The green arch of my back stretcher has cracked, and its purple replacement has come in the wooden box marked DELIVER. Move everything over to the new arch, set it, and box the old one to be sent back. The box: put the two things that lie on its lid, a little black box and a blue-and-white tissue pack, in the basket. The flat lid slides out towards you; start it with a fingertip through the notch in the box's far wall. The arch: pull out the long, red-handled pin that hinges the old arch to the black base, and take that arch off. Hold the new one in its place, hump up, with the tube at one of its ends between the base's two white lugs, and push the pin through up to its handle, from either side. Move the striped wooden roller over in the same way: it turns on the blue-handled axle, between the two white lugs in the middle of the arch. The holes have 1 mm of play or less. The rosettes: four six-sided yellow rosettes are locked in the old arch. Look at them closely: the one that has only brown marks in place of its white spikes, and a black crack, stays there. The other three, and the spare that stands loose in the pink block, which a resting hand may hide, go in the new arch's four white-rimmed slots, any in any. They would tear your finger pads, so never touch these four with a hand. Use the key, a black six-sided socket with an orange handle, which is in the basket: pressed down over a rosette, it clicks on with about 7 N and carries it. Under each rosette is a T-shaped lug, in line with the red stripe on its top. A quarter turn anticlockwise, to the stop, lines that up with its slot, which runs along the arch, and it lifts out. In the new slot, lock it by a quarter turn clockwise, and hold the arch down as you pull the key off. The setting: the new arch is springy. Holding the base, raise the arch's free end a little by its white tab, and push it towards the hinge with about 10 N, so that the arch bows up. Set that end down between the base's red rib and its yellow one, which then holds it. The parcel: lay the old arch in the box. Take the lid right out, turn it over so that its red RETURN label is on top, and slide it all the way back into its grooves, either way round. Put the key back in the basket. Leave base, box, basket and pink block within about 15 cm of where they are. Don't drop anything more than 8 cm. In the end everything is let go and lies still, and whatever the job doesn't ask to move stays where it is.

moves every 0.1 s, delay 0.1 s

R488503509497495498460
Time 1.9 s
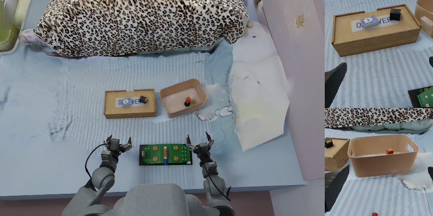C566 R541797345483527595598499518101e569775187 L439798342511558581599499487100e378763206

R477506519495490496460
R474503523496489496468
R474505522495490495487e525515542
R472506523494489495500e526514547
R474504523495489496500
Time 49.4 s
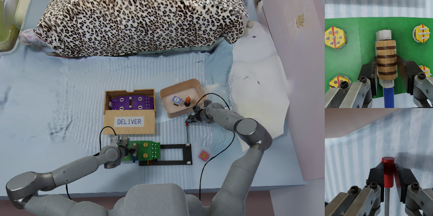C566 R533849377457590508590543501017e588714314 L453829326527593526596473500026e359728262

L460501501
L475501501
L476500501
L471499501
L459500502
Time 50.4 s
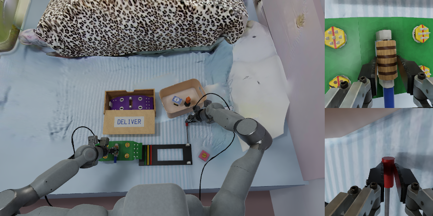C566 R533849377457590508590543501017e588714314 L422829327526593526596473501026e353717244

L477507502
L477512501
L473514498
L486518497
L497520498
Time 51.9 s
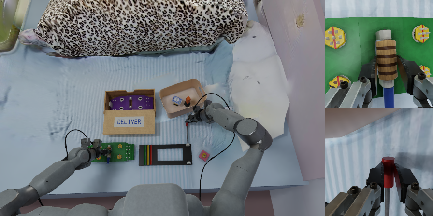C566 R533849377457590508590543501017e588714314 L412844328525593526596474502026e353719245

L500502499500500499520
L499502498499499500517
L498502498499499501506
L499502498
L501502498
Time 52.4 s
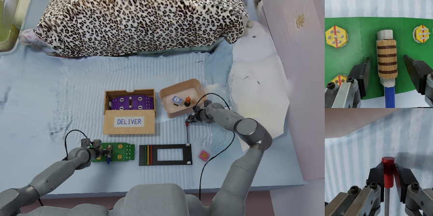C566 R533849377457590508590543501017e588714314 L412844328525593527596473502045e353719245

L501502498
L501502498
L500502498
L501502498
L500501498
L500501498
L500502498
L500502498
L500501498
L500501498
L500502498
L500502498
L500501498
L500501498
L500502498
L500502498
L500501498
L500501498
L500502498
L500502498
L500501498
L500501498
L500502498
L500502498
L500501498
L500501498
L500502498
L497480495
L494459492
L493448496
L496449498
L502463512501500501490
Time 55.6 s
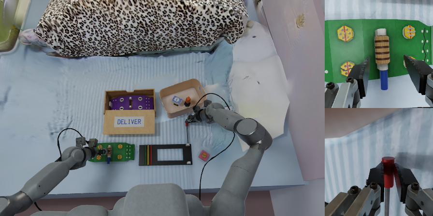C566 R533849377457590508590543501017e588714314 L410826325525593525596473503045e352713239

L507475527502500503490
L513488534502501503493
L511496536501500503500
L510500534501499503500
L510500535501500503500
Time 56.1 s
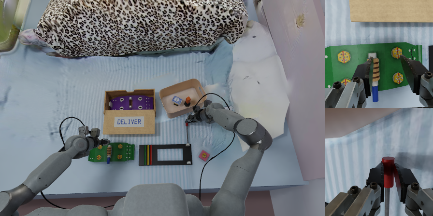C566 R533849377457590508590543501017e588714314 L415820340520594528598479502036e354717247

L510500535501500503500
L509499534501499503500
L509500534501499503500
L510500535501499503500
L510500534501499503500
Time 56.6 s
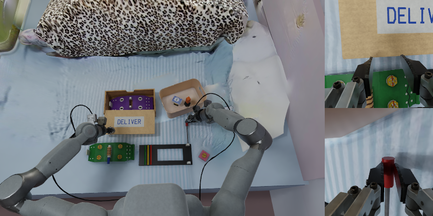C566 R533849377457590508590543501017e588714314 L420820356515594529599483502036e357723261

L509500534501500503500
L509500535501500503500e515499535
L509500534501499503500e516495535
L507500534500499504500
L507502534500499504500
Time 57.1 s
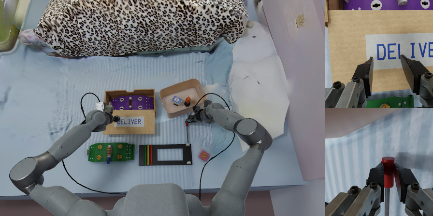C566 R533849377457590508590543501017e588714314 L426819373510594531599488502036e365725278

L508501533501499503500
L508502532501499503500
L507502534500499504500e523490533
L508501534500499504500e525486533
L505501535501500504500
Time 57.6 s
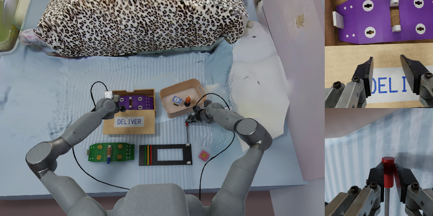C566 R533849377457590508590543501017e588714314 L433819392505594533600494503036e378724294

L506504534501499504500
L506505531500499503500
L507509531500499502500e530494525
L504514531e532493525
L501515528500499503500
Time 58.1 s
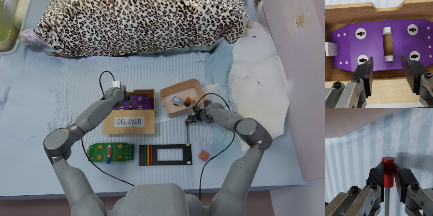C566 R533849377457590508590543501017e588714314 L439822408502594534600497503036e391723307

L497509516
L498510512
L499513512e518496511
L501513511e520494511
L496508510
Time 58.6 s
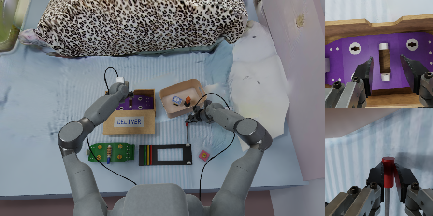C566 R533849377457590508590543501017e588714314 L441828415501594533600498503036e402723313

L496507509
L498507506
L499508504e512496506
L499507505e512494506
L497505506
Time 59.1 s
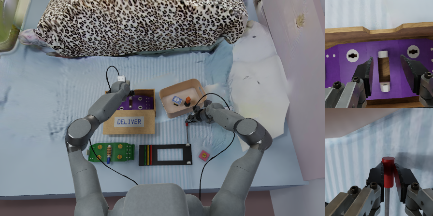C566 R533849377457590508590543501017e588714314 L441830419501594533600498504036e408722316

L497504506
L497504502
L498503500
L498502499
L498502499
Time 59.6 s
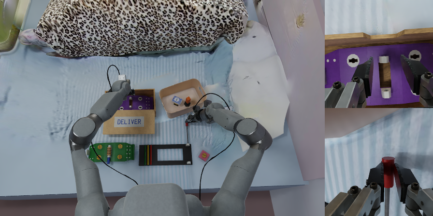C566 R533849377457590508590543501017e588714314 L441831421500594534600499504036e411722317

L499502498
L499502498
L498502499
L497502499
L498502499
L498502499
L498502499
L498502499
L498502499
L498502499
L499502499
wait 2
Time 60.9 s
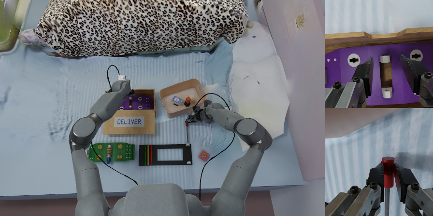C566 R533849377457590508590543501017e588714314 L441831420500594534600499504036e411723317

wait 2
L500509500
L500518500
L500522498
L499518499
L498513501
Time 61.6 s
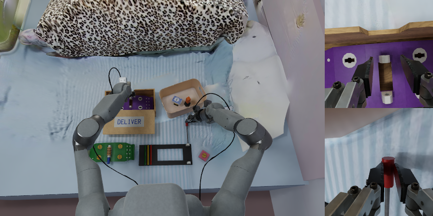C566 R533849377457590508590543501017e588714314 L441838420500594533600499503036e413726317

L498507501
L498506500
L499507501e506498502
L500508500e507498503
L498506501
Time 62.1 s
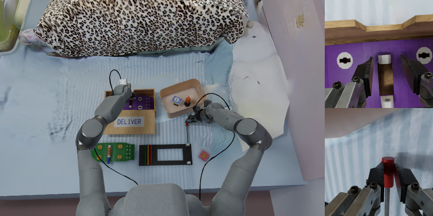C566 R533849377457590508590543501017e588714314 L441842420500594533600498504036e416728317

L498505502
L499507501
L499505500501500500464
L499501500501500500464
L499500500500500500476
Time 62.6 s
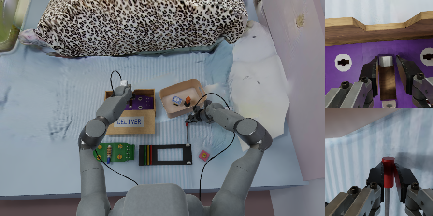C566 R533849377457590508590543501017e588714314 L441845420500594534600499504018e418729318

L500500500500500500482
L499499500500500500482
L499499500500500500482
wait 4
L500492500
L500484500
L500478502500501500490
